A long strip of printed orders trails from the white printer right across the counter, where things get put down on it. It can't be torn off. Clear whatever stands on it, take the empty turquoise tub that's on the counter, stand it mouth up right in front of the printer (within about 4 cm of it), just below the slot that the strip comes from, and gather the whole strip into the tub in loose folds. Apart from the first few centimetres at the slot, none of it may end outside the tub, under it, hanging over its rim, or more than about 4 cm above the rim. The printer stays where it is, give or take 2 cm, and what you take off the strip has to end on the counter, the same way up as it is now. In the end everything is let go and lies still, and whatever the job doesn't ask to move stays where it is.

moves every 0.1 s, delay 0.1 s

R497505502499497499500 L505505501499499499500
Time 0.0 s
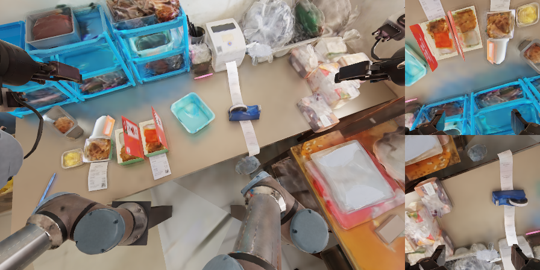C568 R595586327503587549400502501087 L408590326498588547400499498088

R494509504498494498500 L510510502498497498500
R484524510496484496489 L526527504496494496460
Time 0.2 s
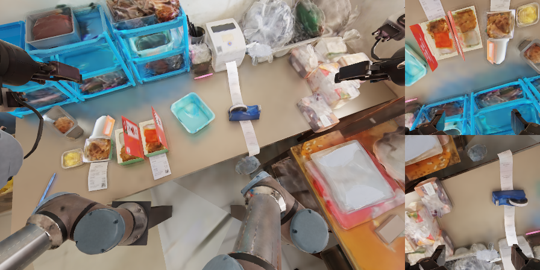C568 R595586327502587549400503501087 L408590327498588547400499497088

R475537516494476494489 L540541506493490494460
R464554523491465491489 L555557509491486491460
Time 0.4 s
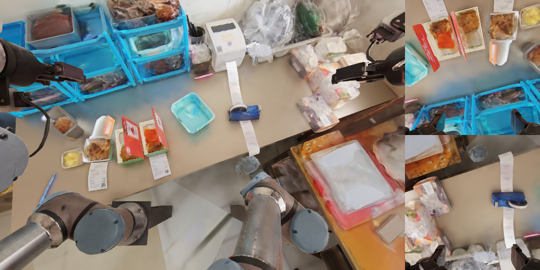C568 R593588328501588548400504496087 L410592327498589545400500495088

R455567528488456489490 L566568511489483489490
R450576531487451488500 L574576511488482488461
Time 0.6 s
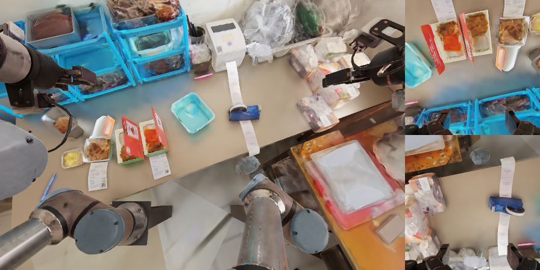C568 R590594331498589545402507482077 L416599328499591542401503490068

R447580533486448487500 L578580512487481487477
R445582534485447487500 L581583511486480487489
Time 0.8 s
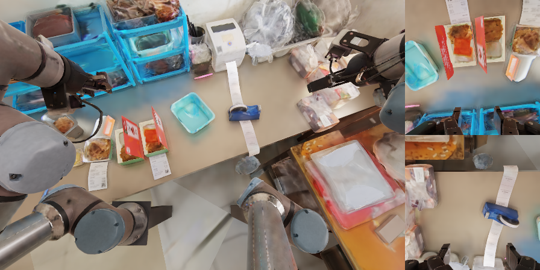C568 R586600334495591540406509468076 L422605329500592539401507484047

R445583534485446486500 L583585512486479487489
R444584534485445486500 L583585511486479487500
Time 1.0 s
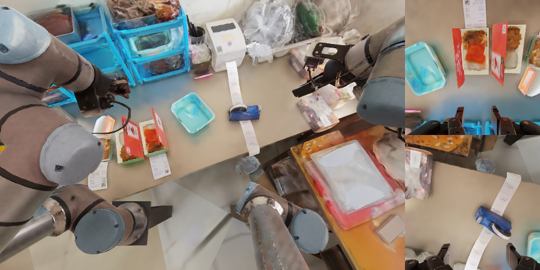C568 R578613339491595531419512443076 L434617331503595532404512474038

R443585534485444486500 L583585511486479487500
R443586534485444486500 L581584511486480487500
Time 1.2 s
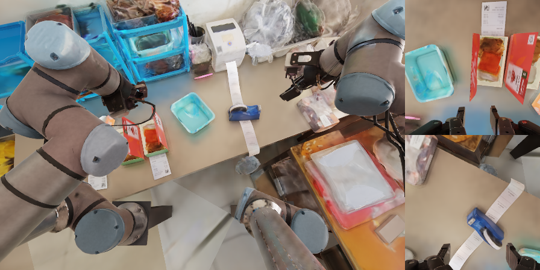C568 R571623343491597523434512425076 L445627332506596527408515465037

R443586535485444486500 L580583511486480487500
R449584532487450488500 L572583511488483488500
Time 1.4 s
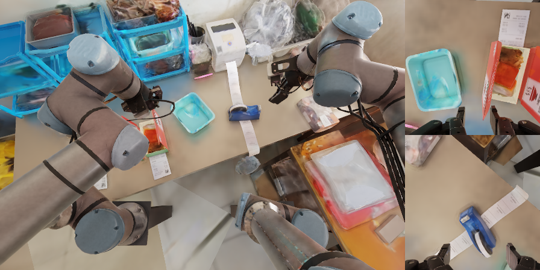C568 R565633348492599515454509412076 L454637334509597522412518456037

R455582528489456489500 L565583511490485490500
R467574521492467492500 L551579510493489492500
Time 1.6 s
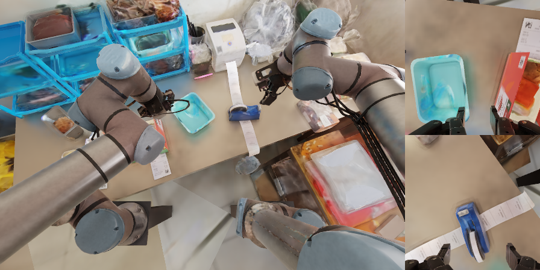C568 R558643352495600507475506403076 L464647335512598517417519448037

R476567515494476494500 L538575509495492495500
R485553509496485496500 L525561507497495497500
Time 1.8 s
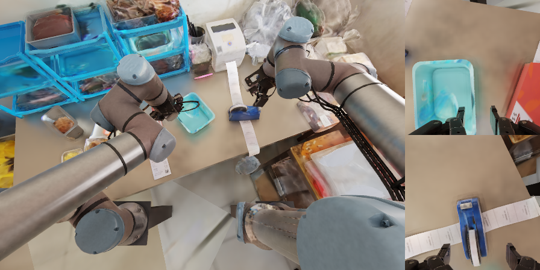C568 R554652355498600503491502400076 L470657336515598515420521443037

R491541505498491498500 L516548505498497498500
R495528502499496499500 L509531503
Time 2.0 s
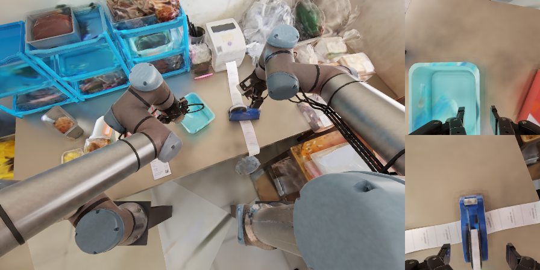C568 R552659356499600501498501400076 L474665337516598513422521441037

R498517501 L505519501
R499509500 L503510501
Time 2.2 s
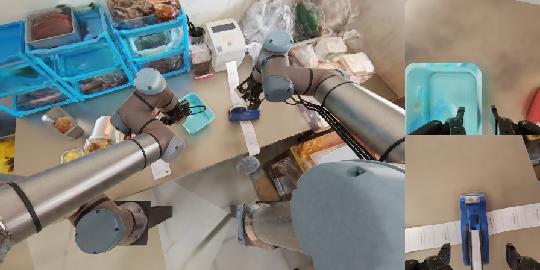C568 R551662356500600500500500400076 L475669338516598513423521440037

R499505500 L501505500
R500502499 L501502500
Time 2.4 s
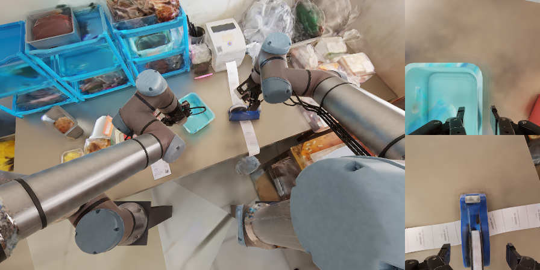C568 R551664357500600500500500400076 L475671338517598513423521440037

R500502499
R500501499
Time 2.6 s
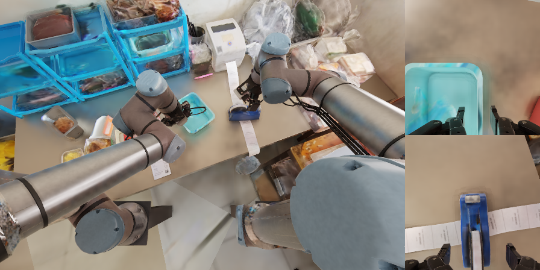C568 R551665356500600500500500400076 L476671338517598513423521440037

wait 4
R500508501499499500500 L500506501
R499516501 L501512502
R499533502499497500500 L503524503
R499547502500496500500 L505534505
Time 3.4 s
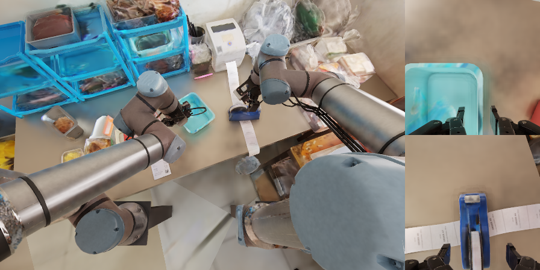C568 R551666356500600500501500400076 L476672338517598513423521440037

R499551502500496500500 L505537505
R499551502500497500500 L506538505
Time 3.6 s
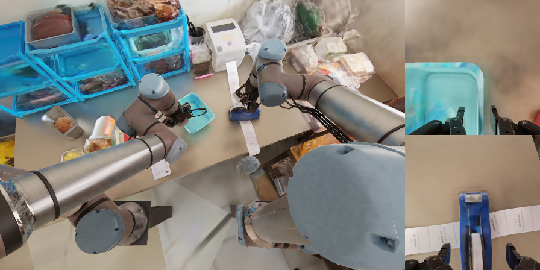C568 R551672357500600499502500400076 L476676339517598513423521440037

R500541501 L504531504
R500532501 L503524503
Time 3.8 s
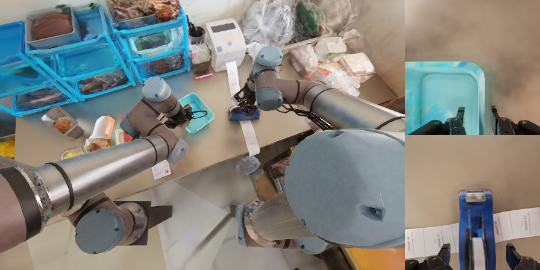C568 R551678357500600500504500400076 L477681339517598513423521440037

R500520500500499500460 L502516502500500501463
R500512500500499500460 L501509501500500501463
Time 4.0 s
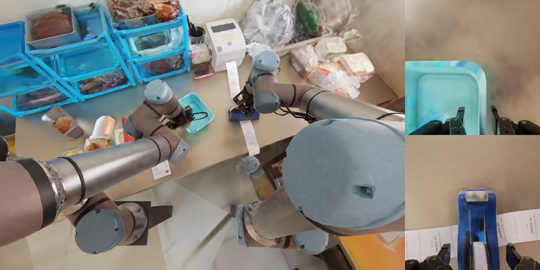C568 R551682357500600499504499400076 L478684340517598513423521440037

R500506500500500500460 L501505501500500501463
R500503500 L500502501
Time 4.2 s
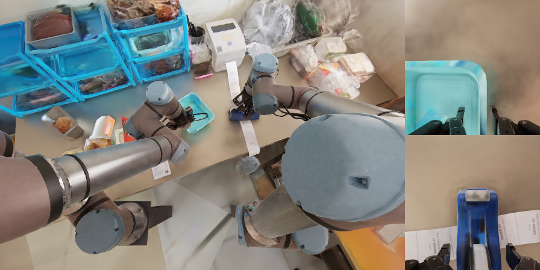C568 R551684357500600499505499400069 L478685340516598513423521440031

R500501500500500500460 L500501501500500500475
R500501500500500500460 L500500501500500500490
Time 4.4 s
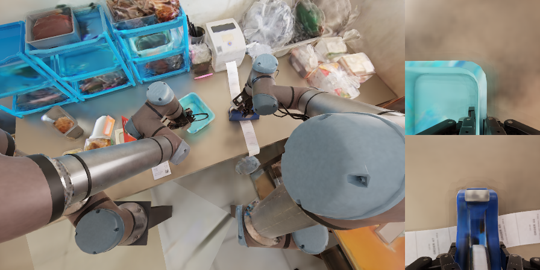C568 R551684357500600499505499400056 L478686340516598513423520440007

R500501500500500500460
R500501500500500500460
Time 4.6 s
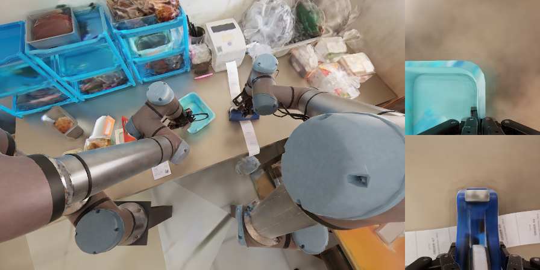C568 R551684357500600499505499400056 L478686340516598513423520440004

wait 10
R500500500
R500495500 L500494500
R500489500 L500488500
R500484500 L500484500
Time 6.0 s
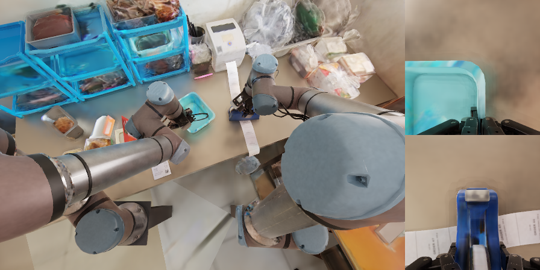C568 R551684357500600499505499400056 L478685340516598512423520440004

R500479501 L500480500
R500481503 L500484500
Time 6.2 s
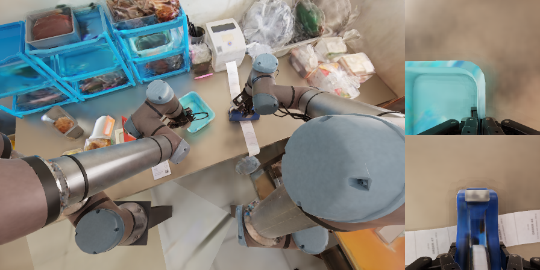C568 R551683356500600499505499400056 L478684340516598512423520440004

R500486503 L500489500
R500491502 L500493500
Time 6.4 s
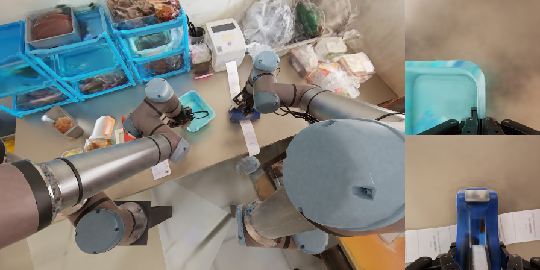C568 R551681357500600499505499400056 L478682340516598512423520440004

R500494502 L500496500
R500495502 L501498500
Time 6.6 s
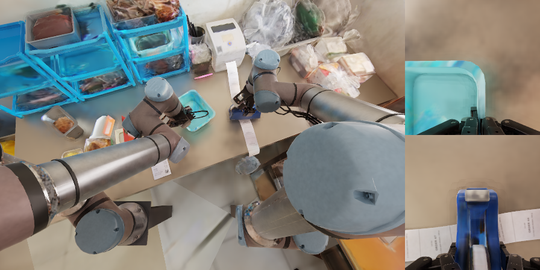C568 R551680357500600499505499400056 L478681340516598512423520440004

R500496502
R500496502
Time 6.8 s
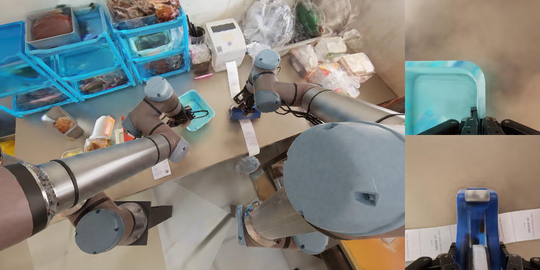C568 R551680357500600499505499400056 L478680340516598512423520440004

R500497501
hold
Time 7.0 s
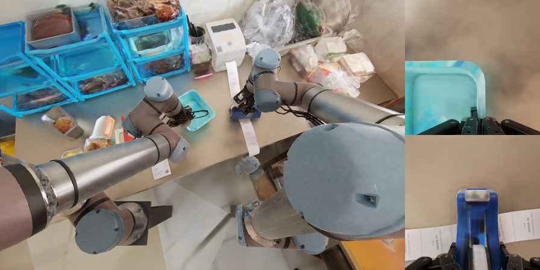C568 R551679357500600499505499400056 L478680340516598513423520440004

hold
hold
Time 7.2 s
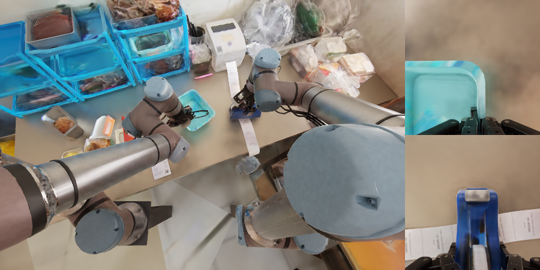C568 R551679357500600499505499400056 L478680340516598513423520440004

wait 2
R510501502500507500490 L502500505500502500497
R519501504500514500490 L504500510500503500497
R541501509500530500490 L512500525500508500497
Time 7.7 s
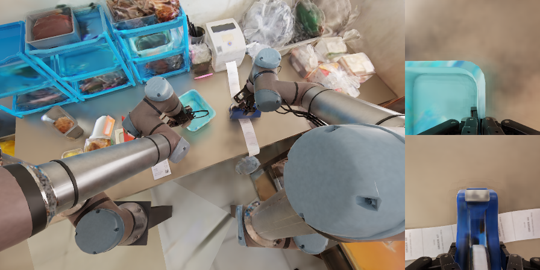C568 R551679357500600500504500400056 L478680340516598513422521440004

R561501513500544500490 L518501538500511500497
R576501517500555500490 L525501550500515500497
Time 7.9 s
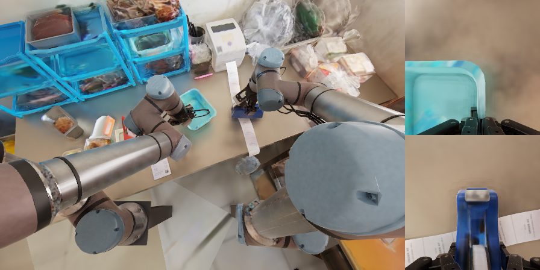C568 R555679358500600500494500400056 L479680342517598512421521442004

R585501519500561500490 L529501559500518500497
R586504518500562500490 L531501564500519500497
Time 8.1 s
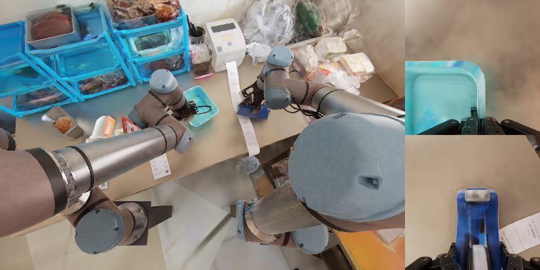C568 R561678359500600500478500402056 L482680346517598512419521446004

R584505517500560500490 L532501566500520500497
R565512513500547500490 L532501566499520500497
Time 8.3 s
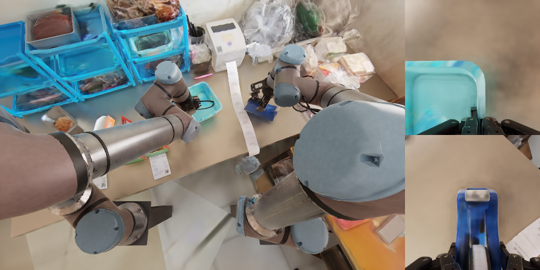C568 R574679362500600500448500414056 L487680355518598510414521454004

R548519509500534500490 L532501565499519500497
R530519506500521500490 L526501554499516500497
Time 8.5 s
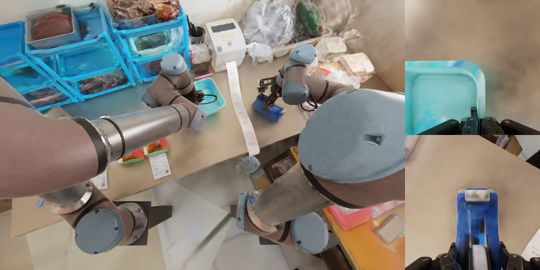C568 R583680364500600500431500428056 L491680363519598509410521461004

R517518503500512500490 L520501543500513500497
R509513502500506500521 L513502528500508500497
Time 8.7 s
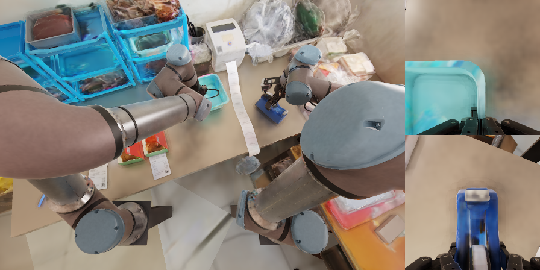C568 R587682365500600500424500435056 L495680370520598507408521468004

R504508500499503500521 L507502517500505500497
R502505499499501500521 L503502509
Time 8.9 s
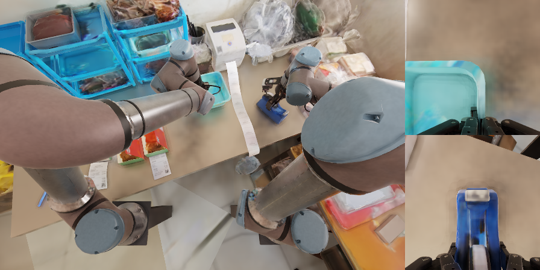C568 R588683365500600500422500438056 L497680374520598506406521472004

R501503499499501500521 L500502504
R501494499499500500519 L499501502
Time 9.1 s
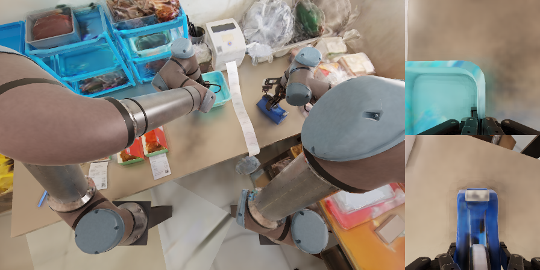C568 R588684365500600500421500438066 L497680376520598506406521473004

R501487499 L499501501
R500465498 L499501500
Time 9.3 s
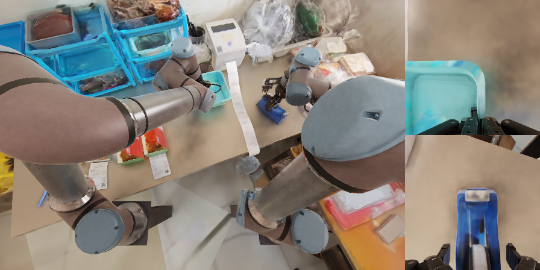C568 R588683365500600500421500438076 L497680376520598506406521474004

R499445497
R494440483
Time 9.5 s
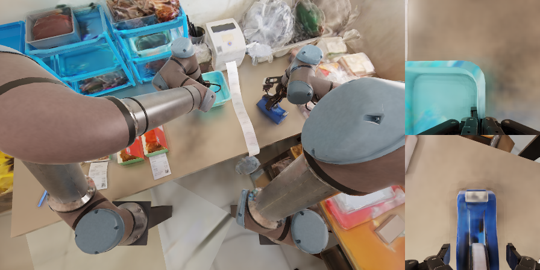C568 R588680365500600499421500438076 L497680376520598506406521474004

R489442470
R479457447
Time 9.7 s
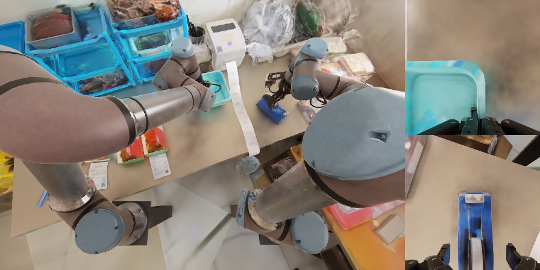C568 R588673364500600499421500438076 L497680376520598506406521474004

R472472428
R466489415500502500500
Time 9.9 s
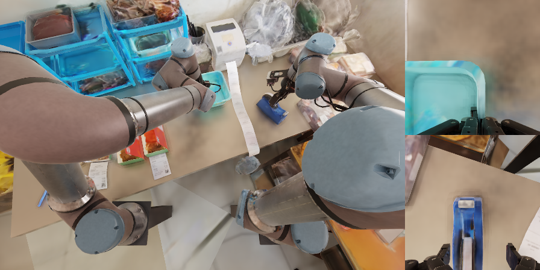C568 R586667359500600500421500438076 L497680376520598506406521474004

R463500409500505500500
R463515406500511500500
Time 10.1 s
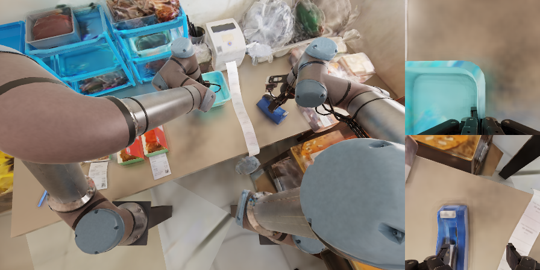C568 R582665349500600500421500439076 L497680376520598506406521474004

R462526406500517500500
R463535408500523500500
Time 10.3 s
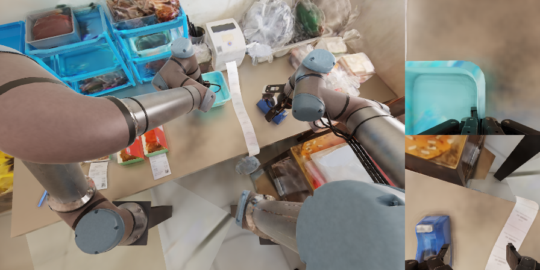C568 R578665338500600500419500442076 L497680376520598506406521474004

R464541410500527500500
R468546419500527500500
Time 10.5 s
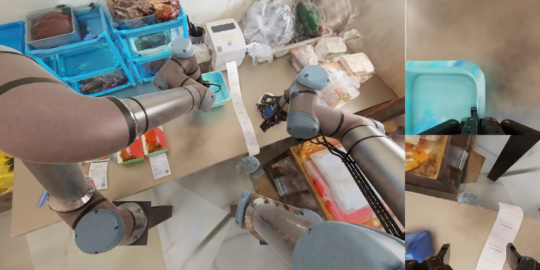C568 R573669327500600500414500449076 L497680376520598506406521473004

R471549428500525500500
R479544447500518500500
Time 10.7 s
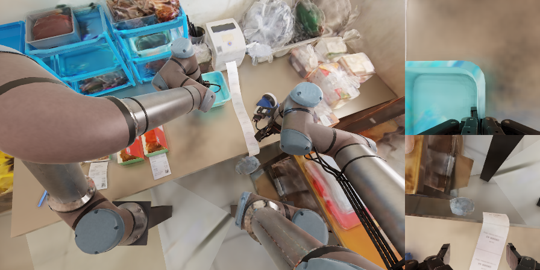C568 R569674317500600500409500460076 L497680376520598506406521473004

R485537463500513500500
R491526478500507500500
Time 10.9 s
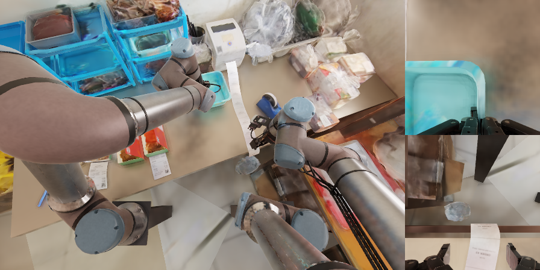C568 R566680310500600500405500468076 L497680376520598506406521473004

R495516487500504500500
R497510493
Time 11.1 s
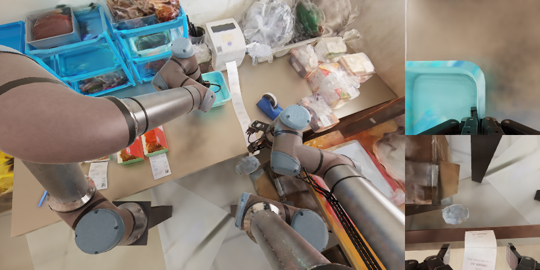C568 R565683307500600500404500472076 L497680376520598506406521474004

R498505496
R498503497
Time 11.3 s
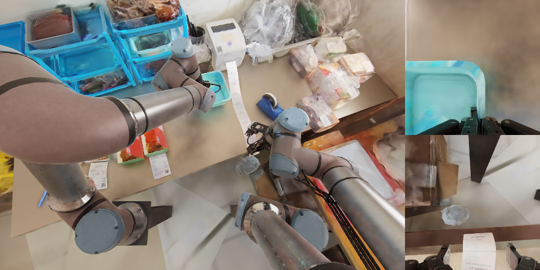C568 R564685306500600500404500473076 L497680376520598506406521474004

R499502498
R499502498
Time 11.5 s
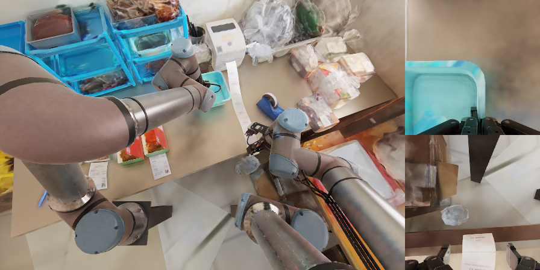C568 R564685306500600500404500473076 L497680376520598506406521474004

hold
hold
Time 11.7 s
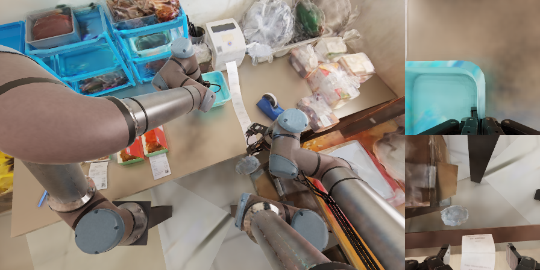C568 R564685306500600500404500473076 L497680376520598506406521474004

hold
hold
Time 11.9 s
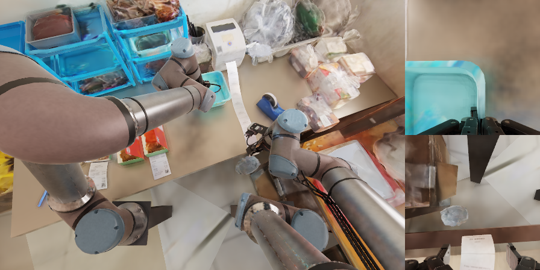C568 R564685306500600500404500473076 L497680376520598506406521474004

hold
R500505501
R500511501500499500500
R500522502
R500531502500498501500
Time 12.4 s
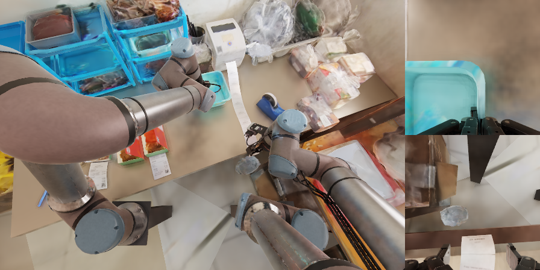C568 R564686306500600500404500473076 L497680376520598506406521474004

R500534502
R500534501
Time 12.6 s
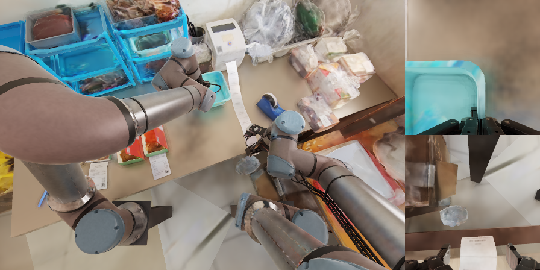C568 R564690306500600500404500472076 L497680376520598506406521474004

R500532500
R500531500
